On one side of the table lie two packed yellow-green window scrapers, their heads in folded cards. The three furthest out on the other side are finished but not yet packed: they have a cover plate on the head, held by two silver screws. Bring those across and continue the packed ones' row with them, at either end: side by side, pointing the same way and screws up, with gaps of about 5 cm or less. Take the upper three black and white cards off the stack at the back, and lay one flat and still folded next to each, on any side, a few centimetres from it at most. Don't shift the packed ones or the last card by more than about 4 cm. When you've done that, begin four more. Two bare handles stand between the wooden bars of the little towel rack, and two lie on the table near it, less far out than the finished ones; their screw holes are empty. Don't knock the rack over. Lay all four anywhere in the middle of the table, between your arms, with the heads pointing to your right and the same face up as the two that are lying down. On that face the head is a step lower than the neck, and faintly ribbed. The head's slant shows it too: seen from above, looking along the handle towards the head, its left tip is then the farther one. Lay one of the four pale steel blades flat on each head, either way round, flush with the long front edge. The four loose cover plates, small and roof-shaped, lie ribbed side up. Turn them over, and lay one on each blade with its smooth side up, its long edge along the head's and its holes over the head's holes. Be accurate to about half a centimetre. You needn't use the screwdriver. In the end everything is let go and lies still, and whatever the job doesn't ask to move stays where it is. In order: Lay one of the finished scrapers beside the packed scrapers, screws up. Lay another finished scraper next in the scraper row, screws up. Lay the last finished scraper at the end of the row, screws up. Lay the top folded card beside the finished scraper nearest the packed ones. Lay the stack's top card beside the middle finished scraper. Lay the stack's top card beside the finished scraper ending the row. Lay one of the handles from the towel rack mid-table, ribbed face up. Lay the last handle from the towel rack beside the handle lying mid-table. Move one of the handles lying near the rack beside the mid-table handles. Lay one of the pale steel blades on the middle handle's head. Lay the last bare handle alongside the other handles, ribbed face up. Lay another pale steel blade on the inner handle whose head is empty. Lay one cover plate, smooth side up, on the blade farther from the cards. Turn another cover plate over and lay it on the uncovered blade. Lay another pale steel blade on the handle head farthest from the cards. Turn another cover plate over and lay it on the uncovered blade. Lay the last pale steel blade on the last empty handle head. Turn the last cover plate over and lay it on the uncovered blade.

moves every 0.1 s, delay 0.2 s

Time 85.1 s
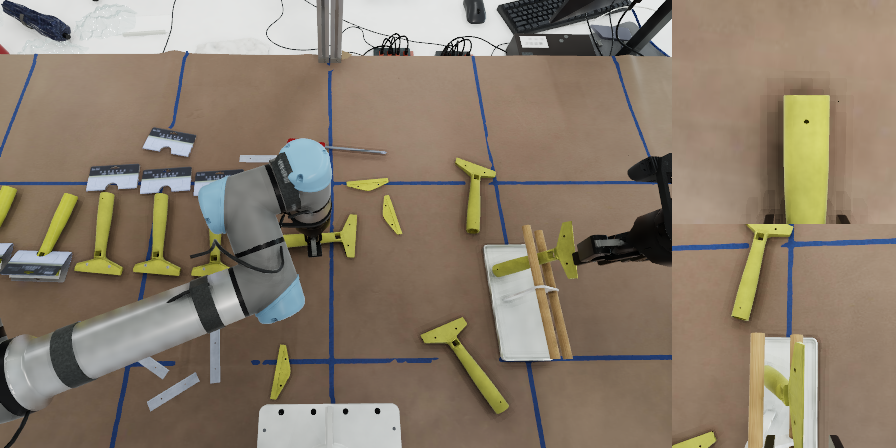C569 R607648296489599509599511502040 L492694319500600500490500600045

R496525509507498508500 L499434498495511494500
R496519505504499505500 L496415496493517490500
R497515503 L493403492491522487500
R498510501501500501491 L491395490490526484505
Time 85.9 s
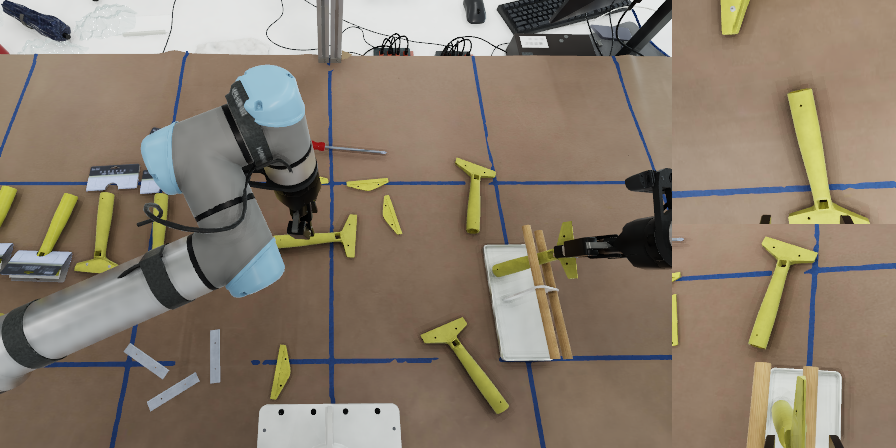C569 R606657302474595520597525507032 L491658316514598487518510598051

R500501499500500500470 L490397486494525480500
R499501499500500500477 L493418487496521483500
R499500499500500500479 L497436487497517485500
R502490499500500500492 L503466488498511490500
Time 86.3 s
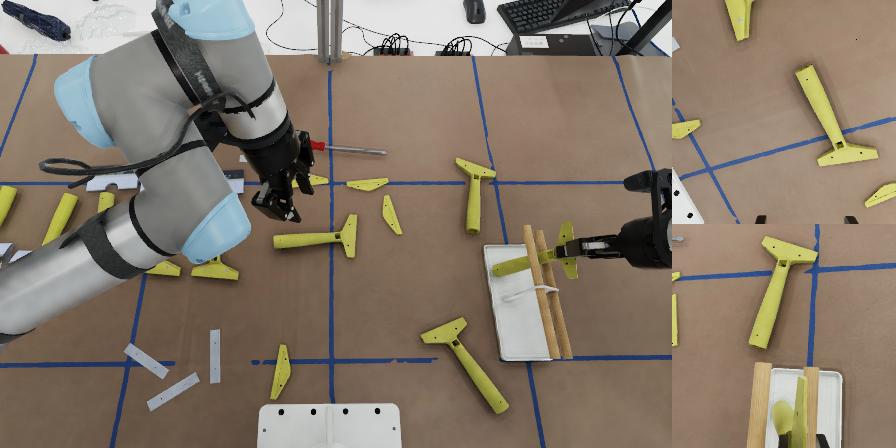C569 R606658302474595520597525507009 L489633313526594477541511591053

R505480499500500500492 L506491489499507493500
R509466499500500500492 L506502492500504496500
R513456499 L504506495500502498500
R514449499 L502506496
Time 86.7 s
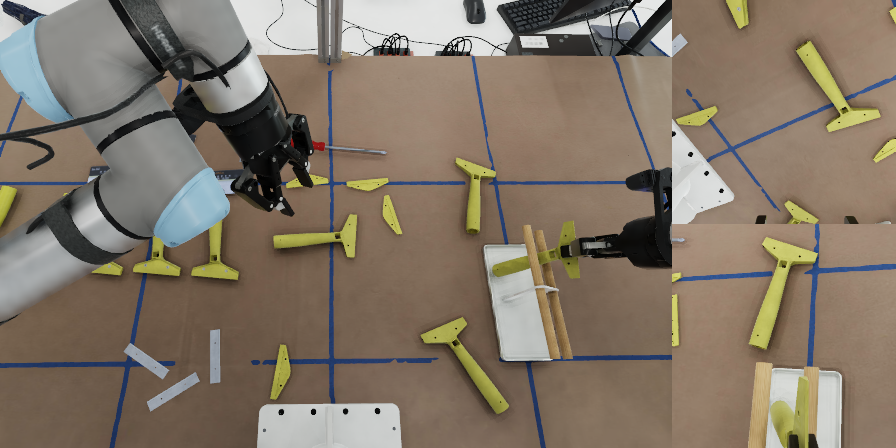C569 R607655302474595520597525507009 L490625310532591473549508587053

R515445498 L500504498
R516443498 L500503499
R516442498 L499502500
R515442498 L499502500
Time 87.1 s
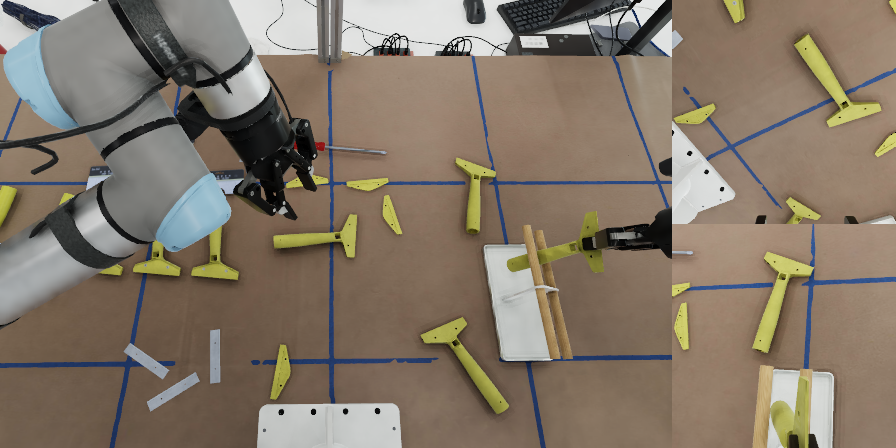C569 R610645302474595520597525507009 L490626309532591473550508586053

R515442498
R501443498501502503492
R487445498502504505492
R457458497504508511492
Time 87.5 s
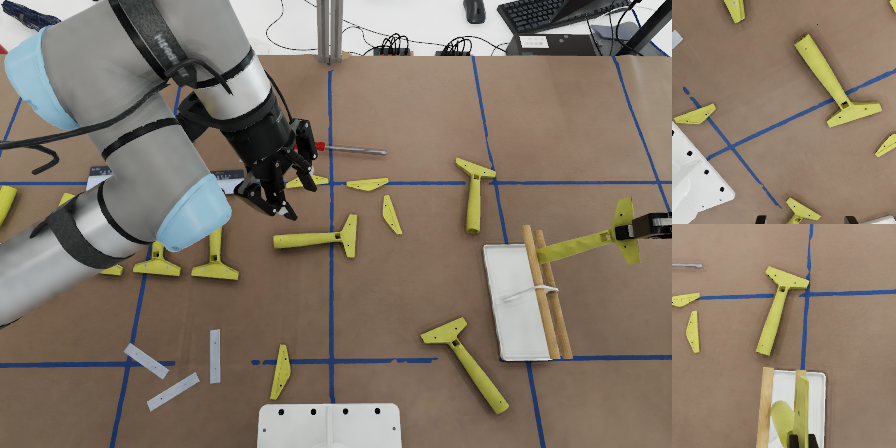C569 R614631301474595520597525506009 L491626309532591473550508586053

R432471497506512515492
R411488497507515520492
R396500497508517523492
R389508496507518525492
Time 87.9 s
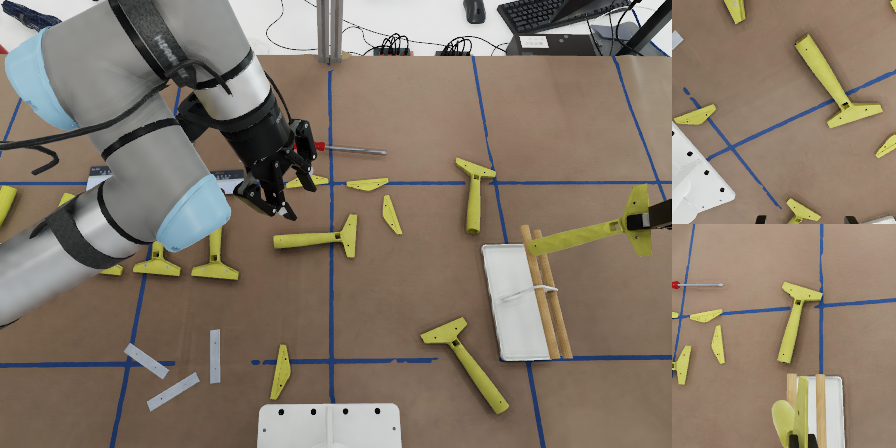C569 R603620301468591526594533500009 L490626309532591473550508586053

R385513496507518527492
R383515495506517528492
R383517495506517529492
R383517494505516529492
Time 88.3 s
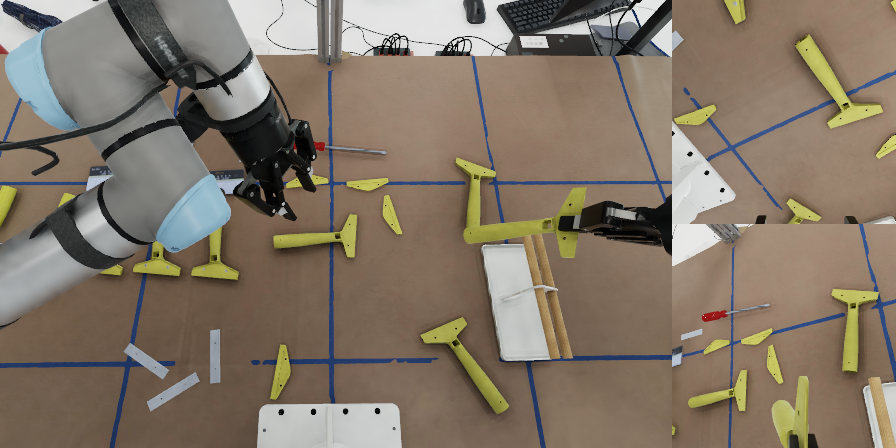C569 R581622301457583536587549491008 L490626309532591473550508586053

R383517494504516529492
R384518494503515530492
R384518494503514530492
R387517494502513530492
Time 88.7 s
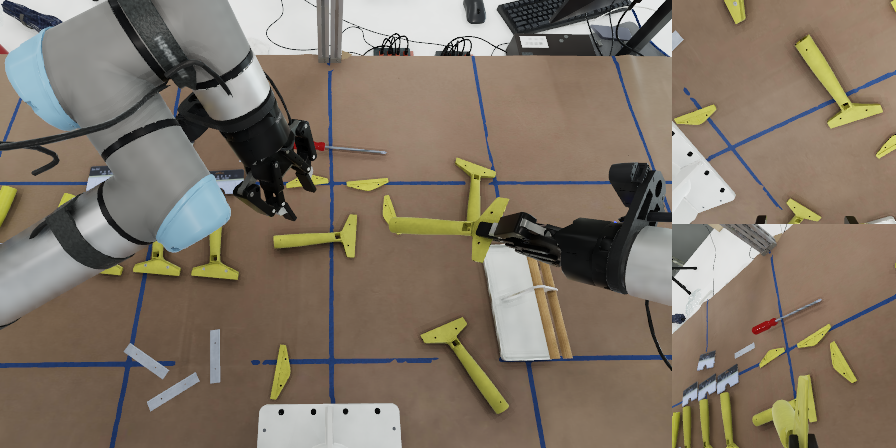C569 R549627300443567547569570482008 L490626309532591473550508586053

R390517494502512529492
R407514494501510525492
R422512495501508521492
R447508496501505515493
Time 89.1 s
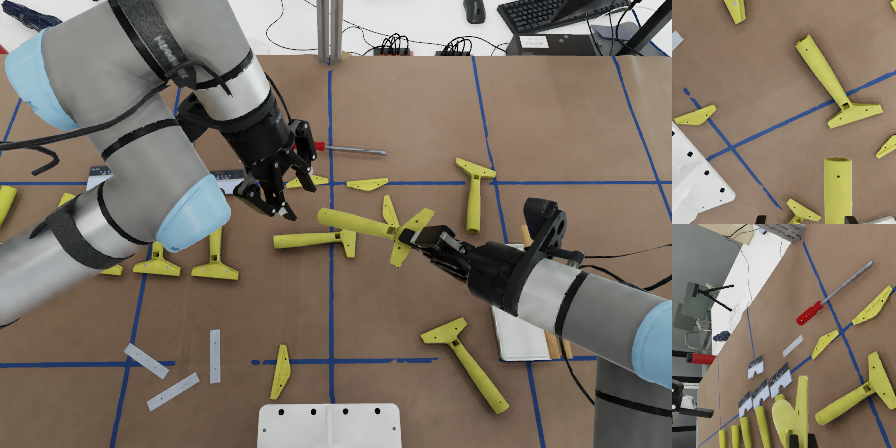C569 R522631299434551555548585478008 L490626309532591473550508586053

R467505497500503509493
R482502498500501505493
R491501498
R496501498
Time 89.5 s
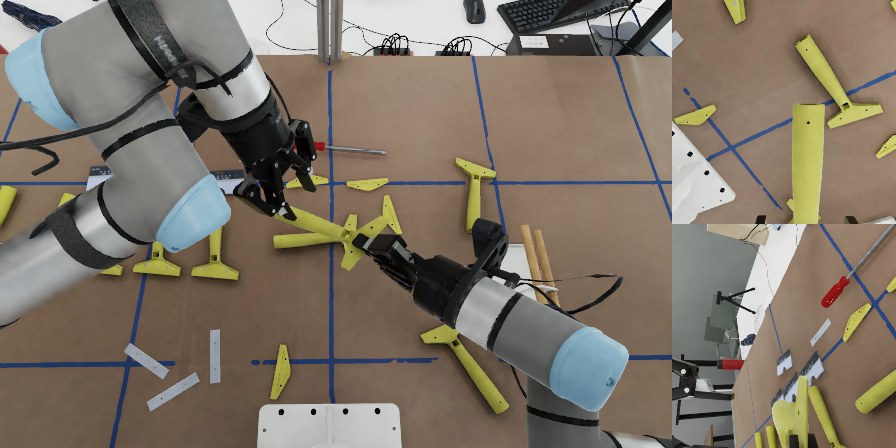C569 R511633298431543558537590477008 L490626309532591473550508586053

R498500498
hold
hold
hold
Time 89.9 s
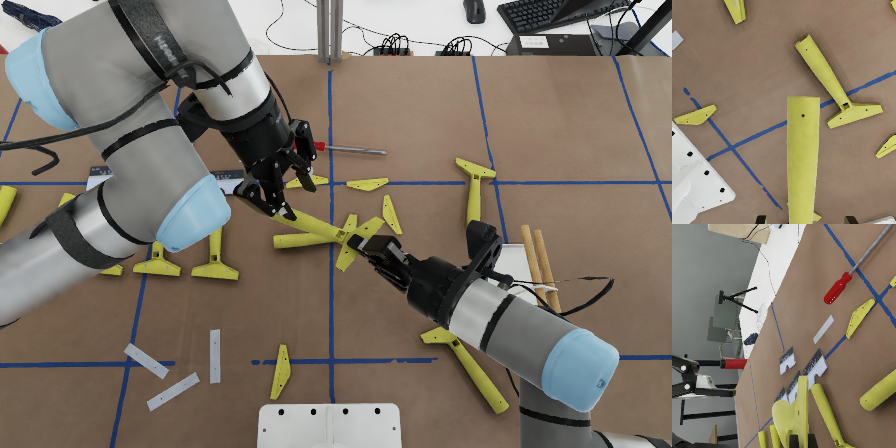C569 R509633298431543558536590477008 L490626309532591473550508586053

L504510497
L507521494501501499500
L511532490
L512540488
L511538489
L509533490
L507525493
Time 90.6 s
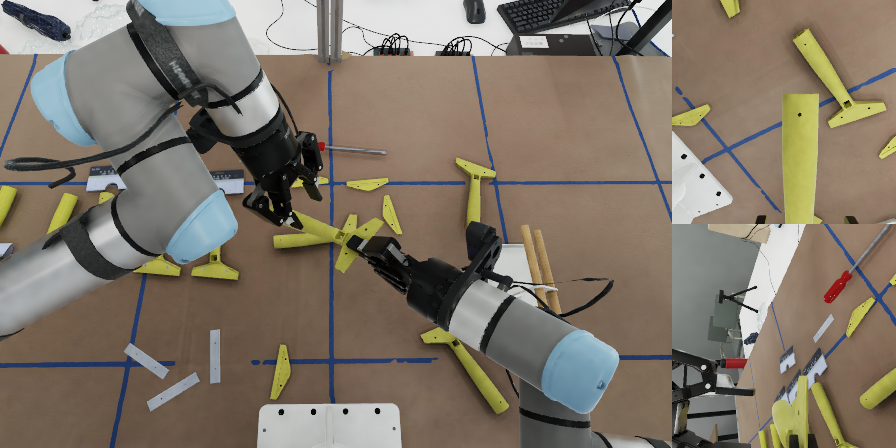C569 R509633298430543558536590476008 L493633307533591473551507586053

L505519495
L502513497500501500491
L501509498500501500491
L500506499500501500482
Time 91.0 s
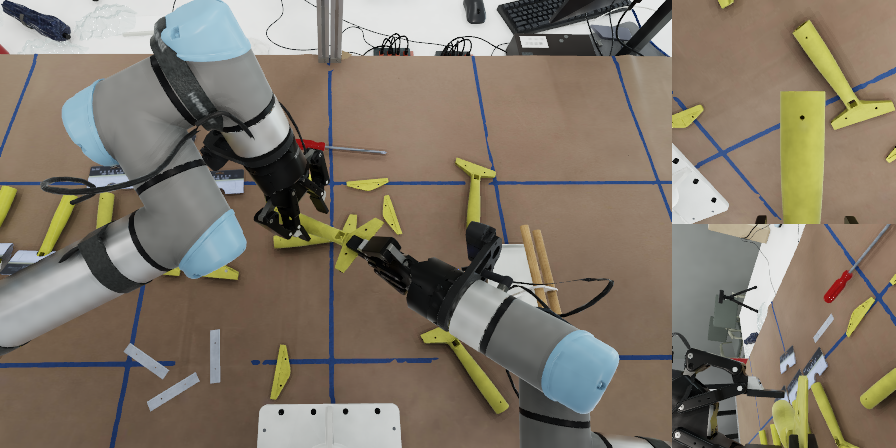C569 R509633298430543558536590476008 L495639305533591473551507586053

L499504499500500500482
L499503499500500500460
L499502499500500500460
L499502500500500500462
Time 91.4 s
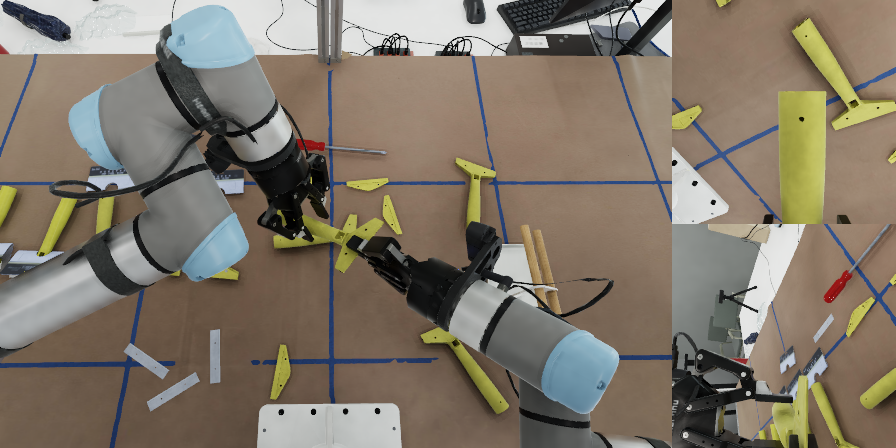C569 R509633298430543558536590476008 L495640305533591473552507585037

L499501500500500500465
L499501500500500500475
L499501500500500500475
R500501500500500500527 L499501500500500500475
